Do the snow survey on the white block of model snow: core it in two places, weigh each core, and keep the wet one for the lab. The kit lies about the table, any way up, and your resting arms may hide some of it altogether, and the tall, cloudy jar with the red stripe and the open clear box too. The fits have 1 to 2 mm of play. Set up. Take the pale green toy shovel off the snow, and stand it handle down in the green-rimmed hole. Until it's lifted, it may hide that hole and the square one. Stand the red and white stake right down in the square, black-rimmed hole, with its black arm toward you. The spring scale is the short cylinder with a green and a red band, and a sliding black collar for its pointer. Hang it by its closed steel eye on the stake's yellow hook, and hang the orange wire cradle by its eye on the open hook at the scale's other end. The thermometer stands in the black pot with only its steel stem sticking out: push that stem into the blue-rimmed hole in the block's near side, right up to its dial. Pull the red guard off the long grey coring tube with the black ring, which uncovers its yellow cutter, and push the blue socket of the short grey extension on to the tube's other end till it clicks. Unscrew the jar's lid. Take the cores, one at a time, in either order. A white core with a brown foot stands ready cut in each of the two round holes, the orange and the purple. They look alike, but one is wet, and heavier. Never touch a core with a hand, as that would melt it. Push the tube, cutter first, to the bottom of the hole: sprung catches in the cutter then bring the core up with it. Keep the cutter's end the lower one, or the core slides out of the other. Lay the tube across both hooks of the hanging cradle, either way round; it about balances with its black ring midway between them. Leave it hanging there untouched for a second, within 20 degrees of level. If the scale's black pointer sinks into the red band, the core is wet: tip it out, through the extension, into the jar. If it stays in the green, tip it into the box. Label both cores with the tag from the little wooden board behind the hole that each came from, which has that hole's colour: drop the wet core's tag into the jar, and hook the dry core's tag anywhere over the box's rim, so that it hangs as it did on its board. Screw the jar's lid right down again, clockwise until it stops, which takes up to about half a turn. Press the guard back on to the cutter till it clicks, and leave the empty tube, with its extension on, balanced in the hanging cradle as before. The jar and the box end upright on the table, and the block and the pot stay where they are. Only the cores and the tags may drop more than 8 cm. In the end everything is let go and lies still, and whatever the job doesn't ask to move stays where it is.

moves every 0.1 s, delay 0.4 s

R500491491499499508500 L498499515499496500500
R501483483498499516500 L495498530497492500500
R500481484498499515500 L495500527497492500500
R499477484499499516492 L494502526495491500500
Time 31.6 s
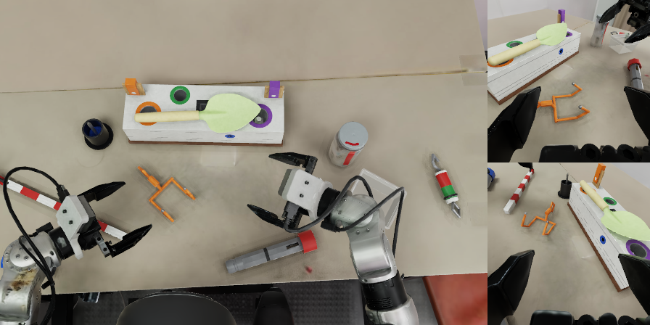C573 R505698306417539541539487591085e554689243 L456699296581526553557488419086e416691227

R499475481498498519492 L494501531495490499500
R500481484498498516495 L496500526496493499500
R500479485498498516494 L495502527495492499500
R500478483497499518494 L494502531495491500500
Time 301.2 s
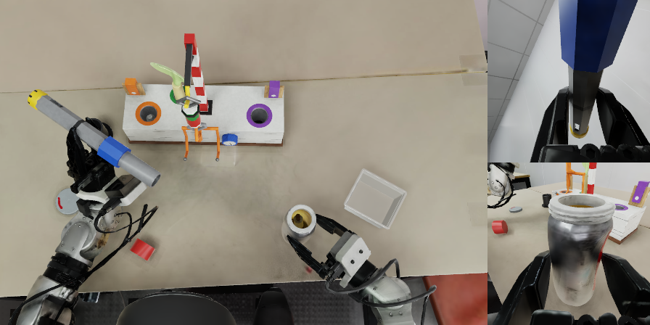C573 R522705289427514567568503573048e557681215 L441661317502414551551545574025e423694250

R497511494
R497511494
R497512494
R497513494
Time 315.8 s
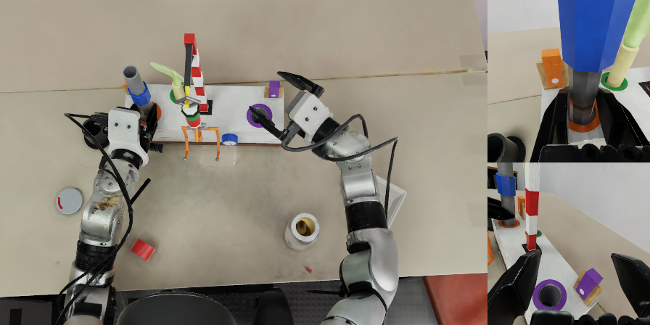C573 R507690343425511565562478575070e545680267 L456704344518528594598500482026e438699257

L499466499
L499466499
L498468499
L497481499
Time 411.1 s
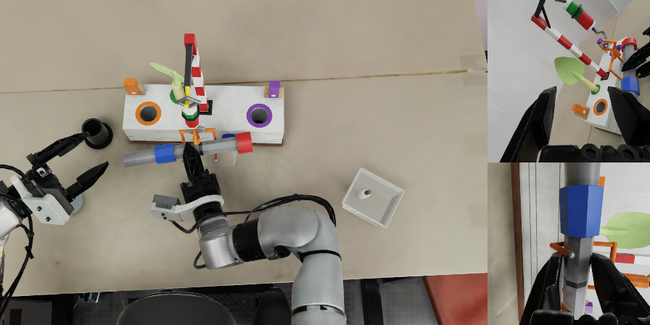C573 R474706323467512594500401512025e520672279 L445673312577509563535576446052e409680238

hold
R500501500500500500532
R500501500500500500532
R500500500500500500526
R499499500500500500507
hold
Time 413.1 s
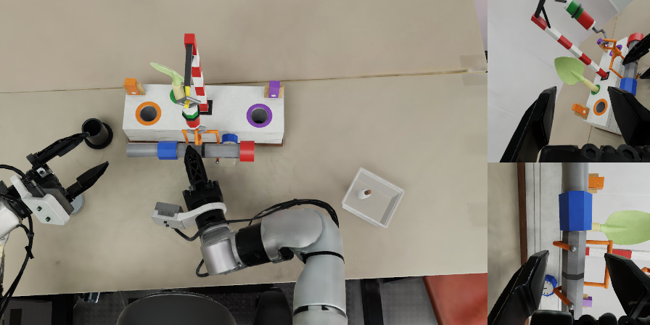C573 R475706320467512594499401512056e521673279 L445673312577509563535576446052e409680238

R504500491
R504500492
R503501494
R503501497e505506497
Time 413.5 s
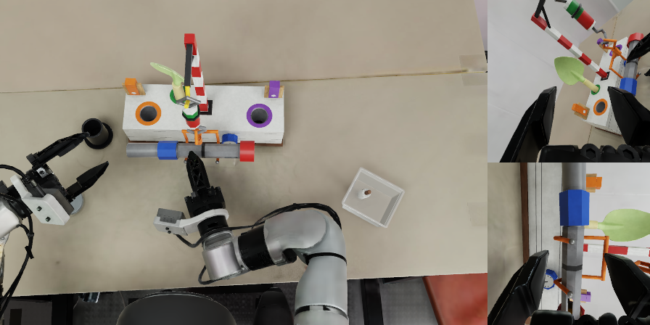C573 R476706317467512594499401512056e523674278 L445673312577509563535576446052e409680238

R502501498e504505497
hold
hold
hold
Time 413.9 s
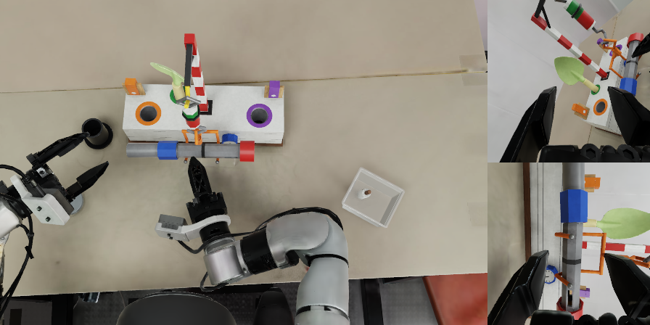C573 R477706315467512594499401513056e523675278 L445673312577509563535576446052e409680238

hold
R506496494496503506500
R511491487493506513500
R515488484490508518500
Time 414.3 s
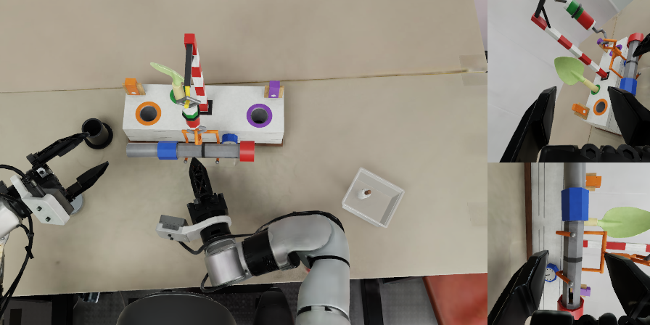C573 R477705314467512594499401513056e525676277 L445673312577509563535576446052e409680238

R513486483490508519500
R513485486490508519496
R513486488490508520500
R514487492490509520495e514516483
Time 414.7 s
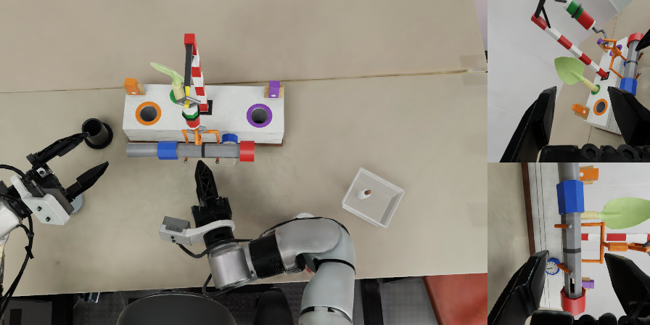C573 R481704311471515595511402519056e528678275 L445673312577509563535576446052e409680238

R514488493490509520500e512516483
R514487497492509520500
R514487499493508520500
R514490501492509520500
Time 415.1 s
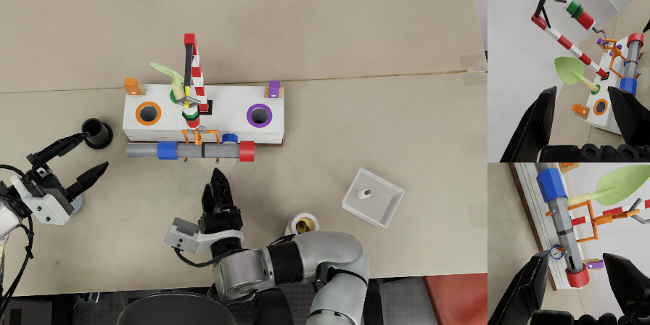C573 R486700308477520595532409527052e533682272 L445673312577509563535576446052e409680238

R513492503491508521500
R513493506492509521495
R514494509493509521495
R513495512493509522495
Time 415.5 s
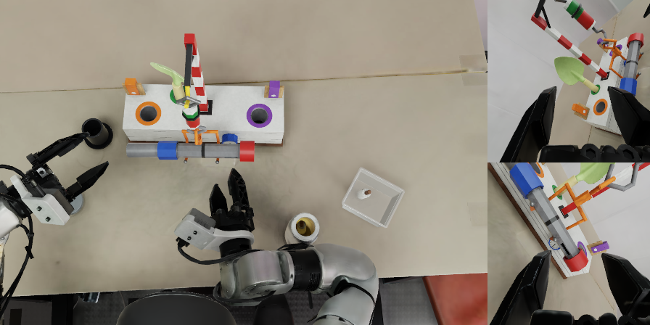C573 R491696307483524596555422529050e538685267 L445673312577509563535576446052e409680238

R514495515494510522500e508504489
R515495520495511522500e505505490
R516495524496512521500
R517496529497512520500
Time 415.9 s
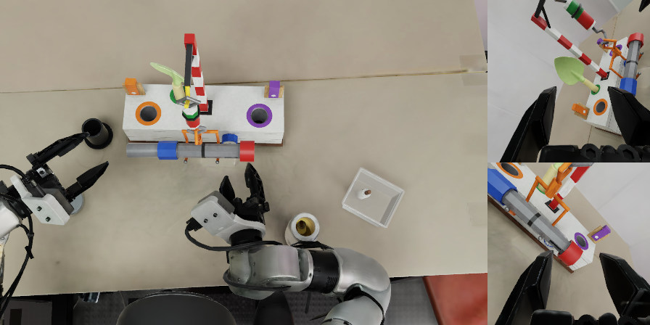C573 R497694310488529595575440528046e543685264 L445673312577509563535576446052e409680238

R518497531497513520500
R518499534498513519500
R515500532499511517500
R512500528500509513500
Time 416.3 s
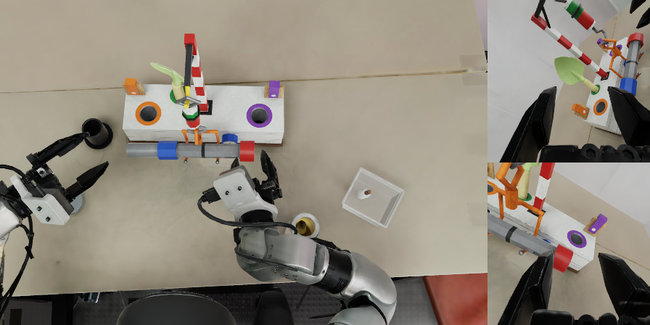C573 R502693317493533594591463520044e545686261 L445673312577509563535576446052e409680238

R509499523501508510500
R507498519501506508500
R506499515501505507500
R505498513500504506500
